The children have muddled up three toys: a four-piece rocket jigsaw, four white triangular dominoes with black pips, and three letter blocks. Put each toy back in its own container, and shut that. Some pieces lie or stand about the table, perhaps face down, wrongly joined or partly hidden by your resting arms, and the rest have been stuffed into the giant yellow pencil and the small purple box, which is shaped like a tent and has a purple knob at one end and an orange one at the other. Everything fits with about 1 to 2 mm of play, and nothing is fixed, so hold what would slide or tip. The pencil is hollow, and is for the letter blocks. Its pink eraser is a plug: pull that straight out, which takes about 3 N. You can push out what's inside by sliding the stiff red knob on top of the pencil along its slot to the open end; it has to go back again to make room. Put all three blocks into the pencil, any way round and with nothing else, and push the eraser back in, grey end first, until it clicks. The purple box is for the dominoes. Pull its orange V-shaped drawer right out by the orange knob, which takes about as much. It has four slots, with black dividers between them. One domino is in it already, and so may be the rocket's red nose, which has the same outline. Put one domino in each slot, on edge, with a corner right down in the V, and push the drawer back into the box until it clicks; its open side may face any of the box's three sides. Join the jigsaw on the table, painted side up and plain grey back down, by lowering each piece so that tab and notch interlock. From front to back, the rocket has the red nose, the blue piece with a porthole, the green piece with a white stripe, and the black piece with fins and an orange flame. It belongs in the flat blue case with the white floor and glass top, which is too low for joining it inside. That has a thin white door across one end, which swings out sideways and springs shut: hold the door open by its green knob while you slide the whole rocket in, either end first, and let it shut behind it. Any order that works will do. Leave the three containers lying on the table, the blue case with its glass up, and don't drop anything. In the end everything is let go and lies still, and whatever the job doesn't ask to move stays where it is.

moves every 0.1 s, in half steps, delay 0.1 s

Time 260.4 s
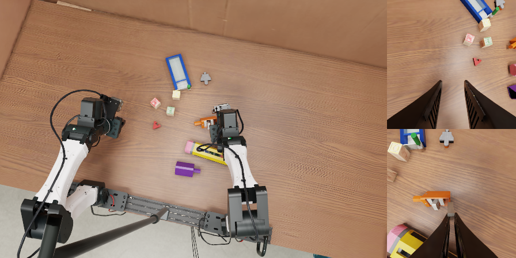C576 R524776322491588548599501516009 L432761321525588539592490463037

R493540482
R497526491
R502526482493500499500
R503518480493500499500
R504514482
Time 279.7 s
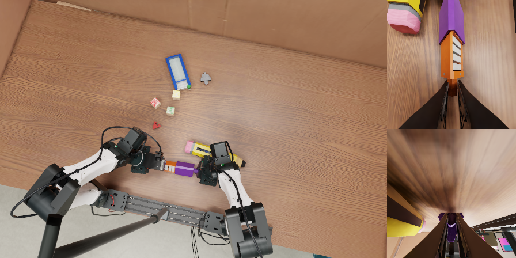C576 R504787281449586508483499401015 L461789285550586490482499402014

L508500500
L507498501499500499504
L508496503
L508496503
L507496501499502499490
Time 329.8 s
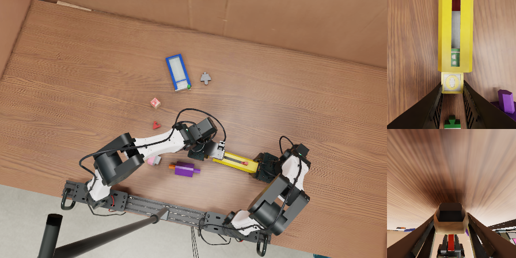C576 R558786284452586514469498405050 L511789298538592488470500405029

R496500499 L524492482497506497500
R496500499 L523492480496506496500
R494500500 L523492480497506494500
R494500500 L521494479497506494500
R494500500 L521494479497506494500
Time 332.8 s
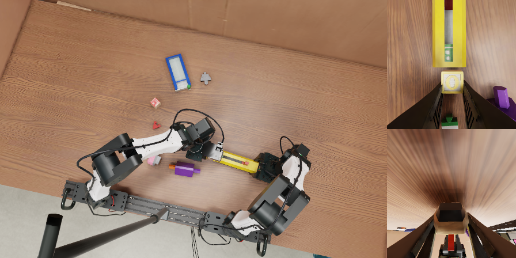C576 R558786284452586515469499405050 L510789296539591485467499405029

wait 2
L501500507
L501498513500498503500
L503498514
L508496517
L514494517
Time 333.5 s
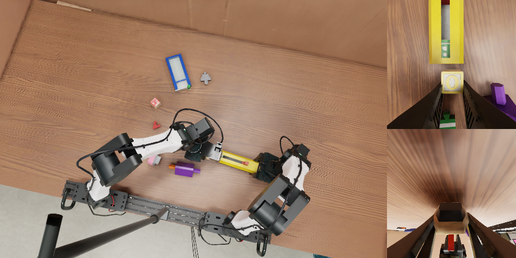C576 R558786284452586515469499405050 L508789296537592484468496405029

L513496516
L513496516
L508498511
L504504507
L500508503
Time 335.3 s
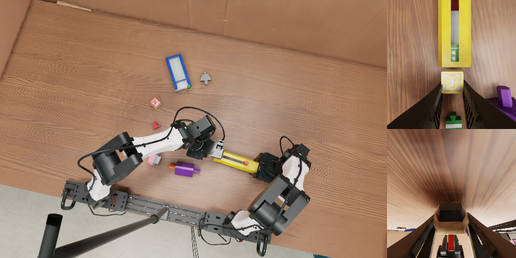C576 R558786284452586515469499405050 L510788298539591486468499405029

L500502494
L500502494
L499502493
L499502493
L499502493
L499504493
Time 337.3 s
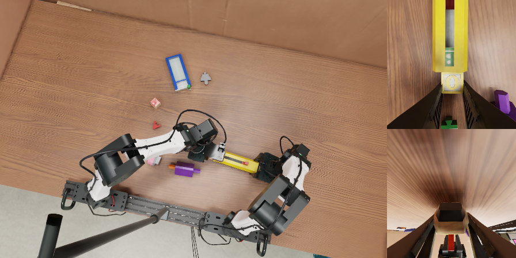C576 R558786284452586515469499405050 L511789296536592486469498405029

L537492495499502493500
L537492495499502493500
L537492495499502493500
L537492495499502493500
L537492495497502491500
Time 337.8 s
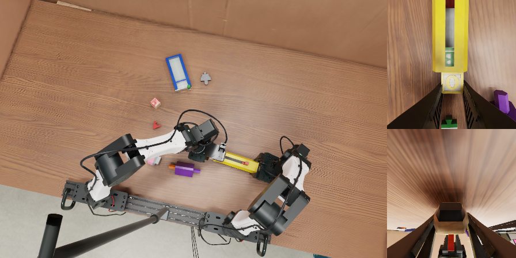C576 R558786284452587515469499405050 L511789296535593487469498405029

L537492495499502490500
L537492495499502490500
L528492500499502490500
L521492504499502490500
L513492507499502490500
L506492509499502490500
L497494511499502490500
L490494513499502493500
L494492506
L496492501
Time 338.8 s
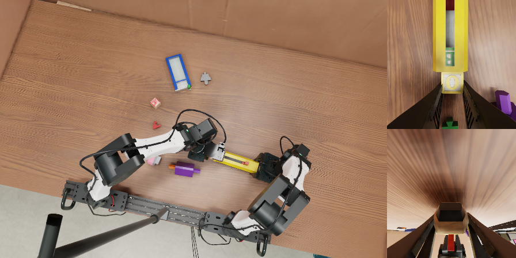C576 R558786284452587515469499405050 L511790296538591486468498405029

L497492503
L497492503
L496492504
L496492504
L497492503
L497492503
L497492503
L497492503
L500492503
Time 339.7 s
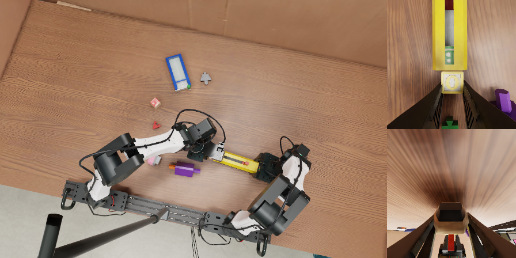C576 R558786284452587515469499405050 L511790296538591485467498405029

L501494501
L503494500
L504494499
L503494500
L503496500
hold
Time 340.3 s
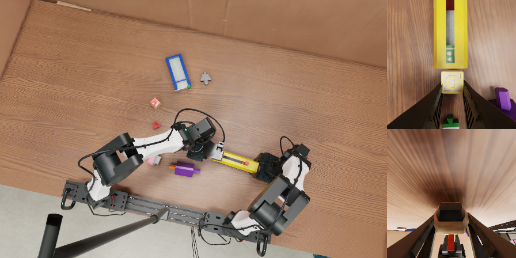C576 R558786284452587515469499405050 L510789297539591485467499405029

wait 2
L500498506
L499498510
L499496510
L501496507
L504496504
L504496504
L504496504
L504496504
L504496504
L504496504
L506496503
L506496503
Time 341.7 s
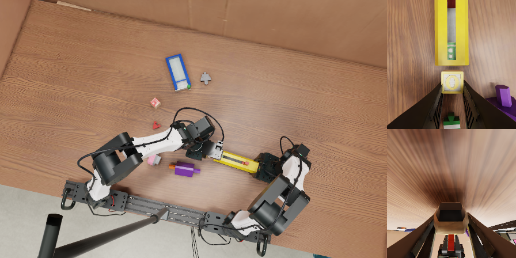C576 R558786284452587515469499405050 L510789297539591485467498405029

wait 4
L501502496
L504500493
L504502493
L503502494
L503502497
L501502496
L503502497
L501502496
L501502496
hold
hold
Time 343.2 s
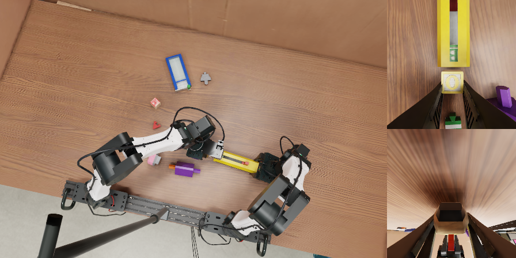C576 R558786284452587515469499405050 L510788298539591485468499405029

hold
hold
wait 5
L506502497
L514502494
L520502494
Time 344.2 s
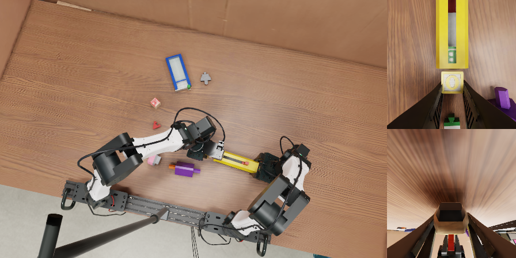C576 R558786284452587515469499405050 L511788297539591485468498405029

L524502496
L528504495
L535504493
L534504492
L531502492
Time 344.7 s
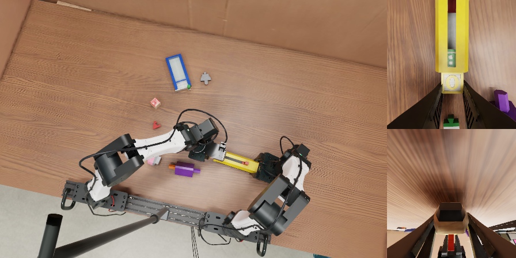C576 R558786284452587515469499405050 L513788296537592487468500405029

L518502496
L517502497
L517502497
L511502497
L506502497
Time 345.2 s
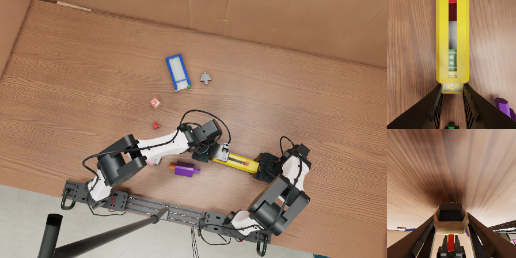C576 R558786284452587515469499405050 L515788296538591487468500405029

hold
hold
hold
hold
L500502500500498500516
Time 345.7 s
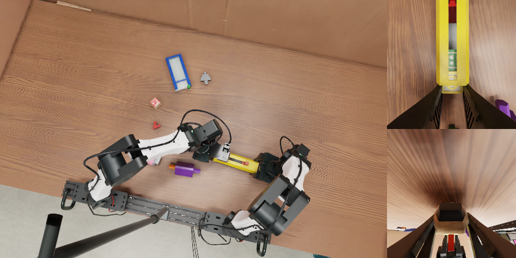C576 R558786284452587515469499405050 L516788295539591486468499405029

L500502500500498500516
L487492504499500501510
L473484507
L465466510
L457450514
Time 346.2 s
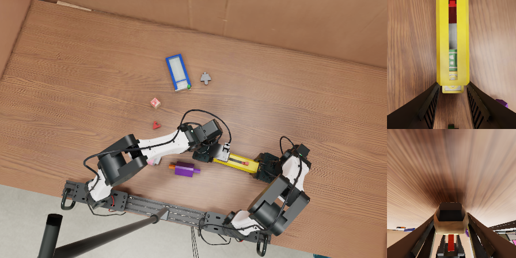C576 R558786284452587515470500405050 L515788295539591484468497405044

L436436538506486500500
L416434555507474499500
L381458576504452504500
L359482588500436508500
L347498595500426511500
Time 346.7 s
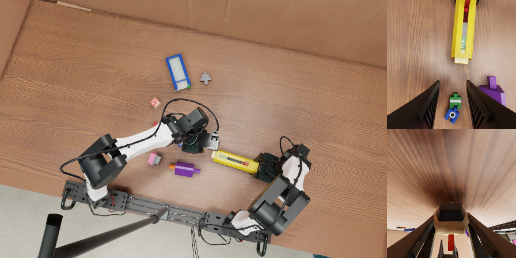C576 R558786284452587515470500405050 L504777304544590490482498402044

L347498598503422511500
L347496598503422511500
L347494598501420510500
L344496595501420510500
L343498591501420510500
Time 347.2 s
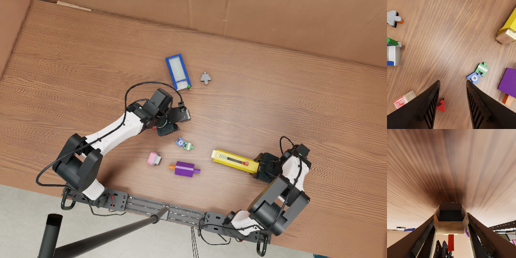C576 R558786284452587515470500405050 L479775324542590510531496405044

L351502585500424508500
L358508581500426508500
L404532553500448508500
L449552528499470510500
L469556500493486513500
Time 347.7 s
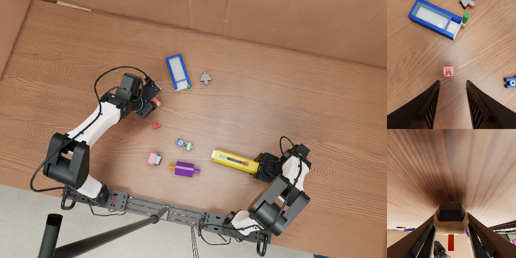C576 R558786284452587515470500405050 L459774343536588530568497427044

L469554483490490516500
L470534481494492514500
L470528484496494513500
L472528483496494513500
L472528483496494513500
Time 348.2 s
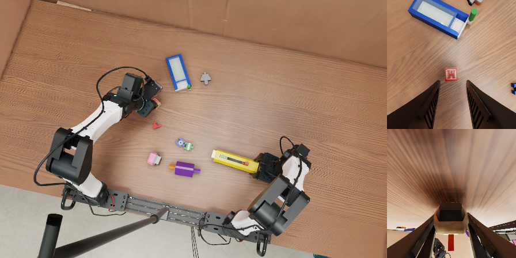C576 R558786284452587515470500405050 L458777343534589529570496429044

L476520487496496510500
L486510494499496507500
L492504497
L494504497
L497500497
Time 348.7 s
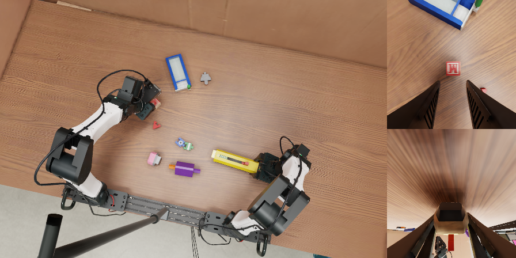C576 R558786284452587515470500405050 L455780342529591529572499431044

hold
hold
L504514501499500499509
L508528506500500500509
L513540510500500500505
L514548509
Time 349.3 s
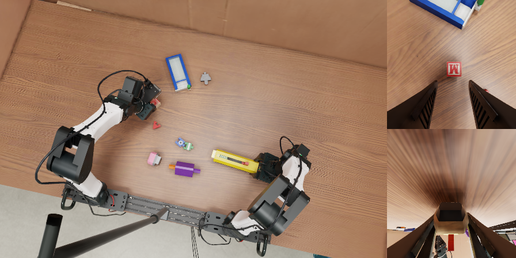C576 R558786284452587515470500405050 L456782342529591529572499431053

L517546509
L517542511
L513528507
L508514506
L508502506
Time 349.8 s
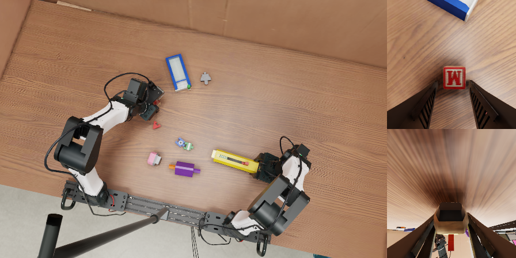C576 R558786284452587515470500405050 L457790343528592528573498431053

L508500506
L508500506
L508500506
L507500504
L504500504
L504498504
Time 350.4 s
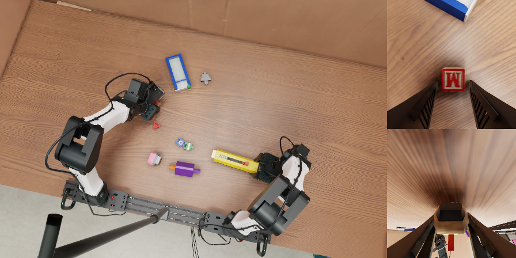C576 R558786284452587515470500405050 L458791344529592528572498431053

L504498504
L503496506
L501496504
L501496504
L501496504
L501496504
L501496504
hold
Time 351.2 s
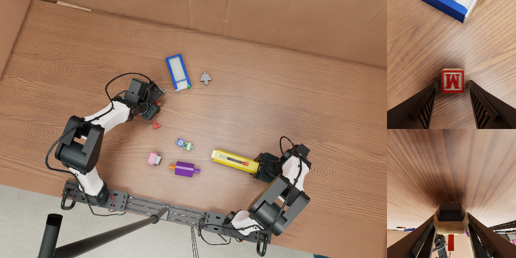C576 R558786284452587515470500405050 L458790344529591528572499431053

hold
hold
hold
L499502499500500500469
L499502499500500500469
L499482499500500500485
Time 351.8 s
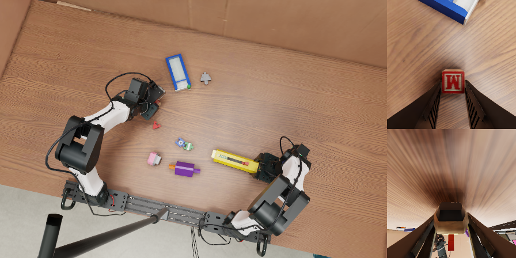C576 R558786284452587515470500405050 L458790344529591529572499431033

L499462499500500500494
L523452480500516500494
L548444464504532499494
L584450437507554496504
L607460417509572494500
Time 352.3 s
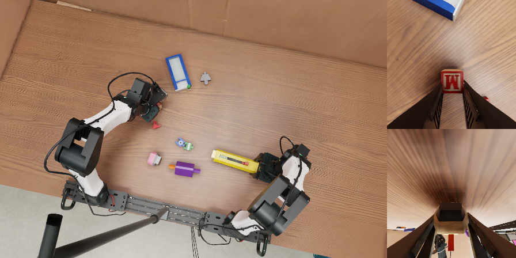C576 R558786284452587515470500405050 L461788339528593523567498425029

L617472402506580494500
L617478393503584494500
L617478393503584492500
L618478397504586490500
L615486395501586490500
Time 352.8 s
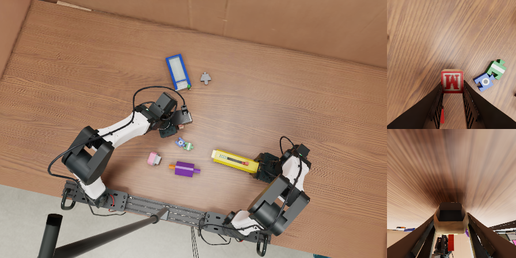C576 R558786284452587515470500405050 L483785320536593507522499402029

L611496390499584493500
L597506399499574493500
L585508413497564491500
L558518440497540494500
L538528462497522494500
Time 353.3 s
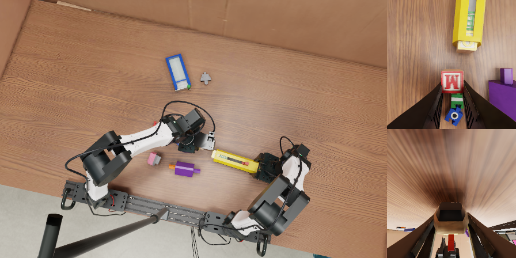C576 R558786284452587515470500405050 L503786303538592490475500403029

L520520480496512496500
L509510486496506496500
L506500489496506496500
L504496490496506496500
L503496489496506496500
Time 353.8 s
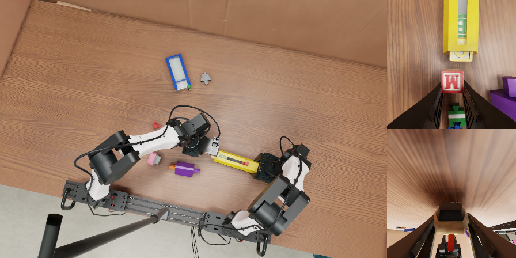C576 R558786284452587515470500405050 L506789301538592488470500405029

L503496489496506496500
L503496492497504497500
L501498493
L500498494
hold
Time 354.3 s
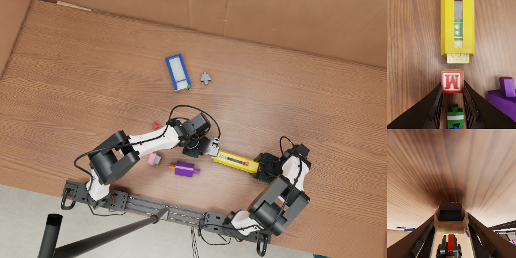C576 R558786284452587515470500405050 L507789300539591486468499405029

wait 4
L506500494
L514498489
L518498485503498503500
L521498487503496503500
L516498499503494503500
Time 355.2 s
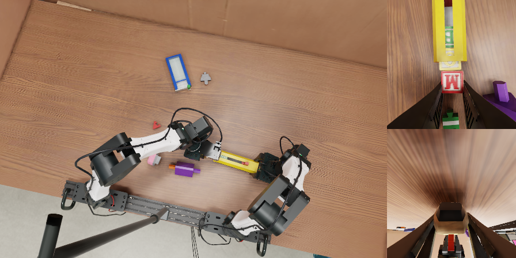C576 R558786284452587515470500405050 L508789296539591485466499406029

L513498510503492503500
L508500514503492503500
L507500516503494503500
L504502513503494503500
L504502513503494503500
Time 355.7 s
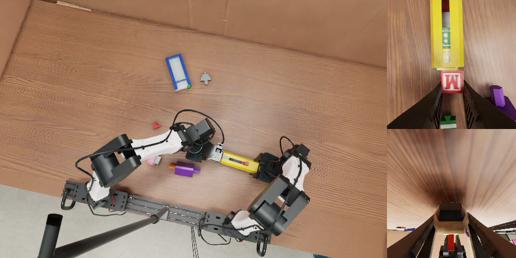C576 R558786284452587515470500405050 L510788296539591485466499406029

L501504510
L500504506
L500504503
hold
hold
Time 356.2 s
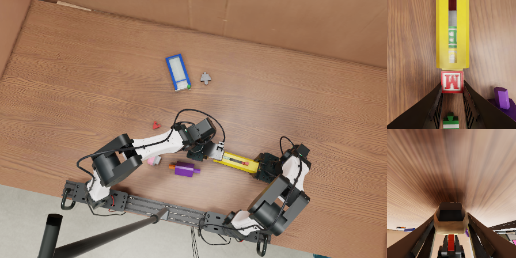C576 R558786284452587515470500405050 L510788297538592487469500405029

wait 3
L500500497
L509500494
L514500492
L521500490
L523500492
L524498490
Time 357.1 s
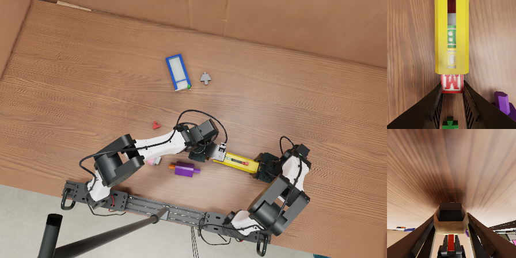C576 R558786284452587515470500405050 L513789296538592487469500405029

L523498492
L514498494
L509498497
hold
hold
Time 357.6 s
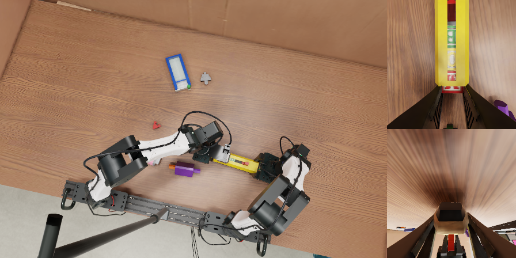C576 R558786284452587515470500405050 L516789295538592487469500405029

hold
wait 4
L501498499500502500540
L501498499500502500540
L489490503500502500526
L473484507500500500506
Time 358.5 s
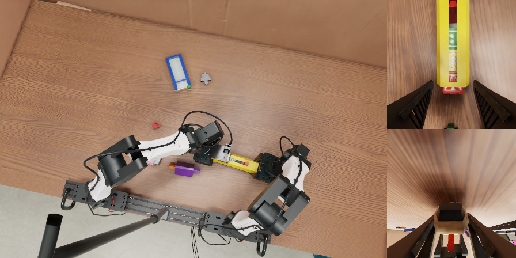C576 R558786284452587515470500405050 L516788295538592488469500405069

L463468511
L458450511
L436430512
L418420511503502497500
L381430502
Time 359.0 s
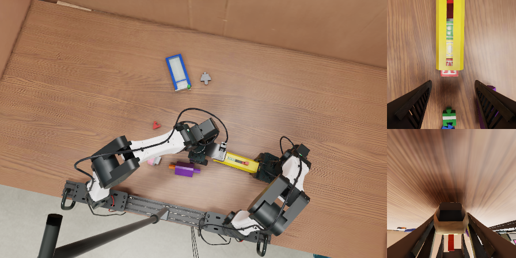C576 R558786284452587515469499405050 L509782296535593487469499405073

L361444496504504501500
L343462492503506503500
L343472489503506503500
L340482486503508503500
L340490484501508501500
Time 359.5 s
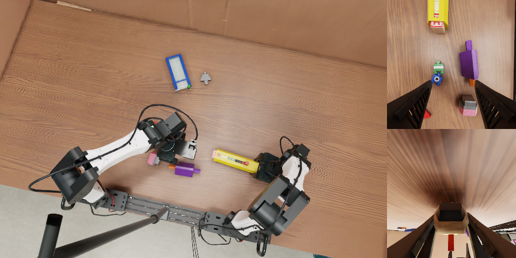C576 R558786284452587515469499405050 L481772295532594488471498404073

L352508484503510500500
L364524482501512499500
L418542480501512499500
L466554480500514497500
L494540483501510496500
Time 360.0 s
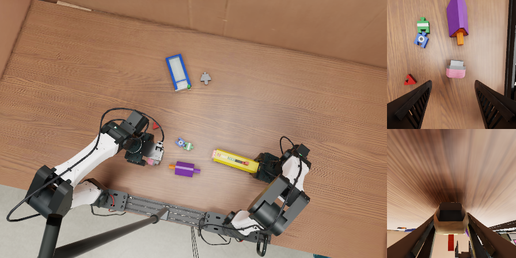C576 R558786284452587515469499405050 L455775294530595489472498404073

L494524483497506497500
L493514482496504499500
L493512484496504499500
L493512484
L493512484
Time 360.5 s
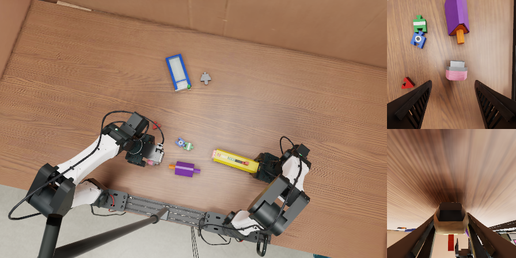C576 R558786284452587515469499405050 L455778294530595489470499405073

L494508489
L496504493
hold
hold
hold
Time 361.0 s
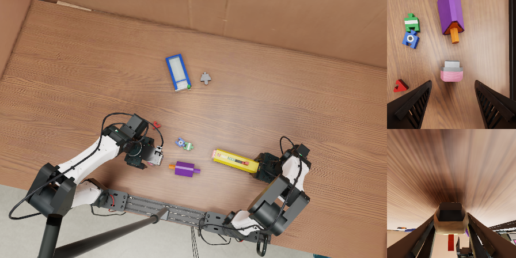C576 R558786284452587515469499405050 L454779292530594487468497405073

hold
L504512501501504499500
L507528501501508499500
L507540496499506501500
L504548490496504504500
L506544489496502504500
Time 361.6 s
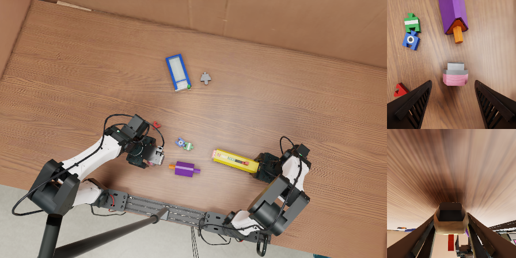C576 R558786284452587515469499405050 L456783293532594488466500406073

L507540487
L504528490496500504500
L500516492496498504500
L497508494496498504500
L499506496
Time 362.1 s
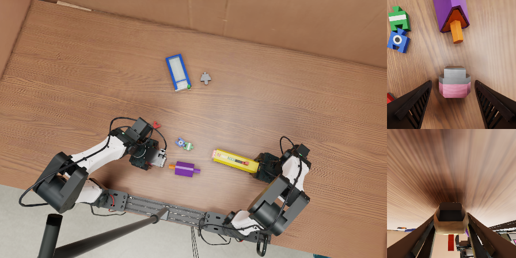C576 R558786284452587515469499405050 L457789292532594487464500407073

L499506496
L499506496
L500504497
hold
hold
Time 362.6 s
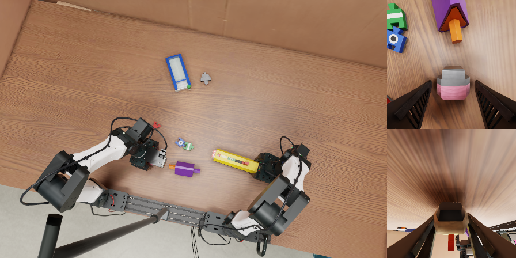C576 R558786284452587515469499405050 L457789292531594486464498407073

hold
hold
L500500503501500501469
L500500503501500501469
L500498503501500501486
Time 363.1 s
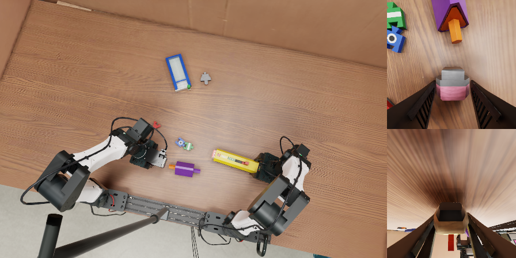C576 R558786284452587515469499405050 L457790291531594486464497407053

L500498503503500500494
L501498504503500500494
L500498503503500500494
L500478503501500501504
L500458503
L538436513504498496500
L582420529510498490500
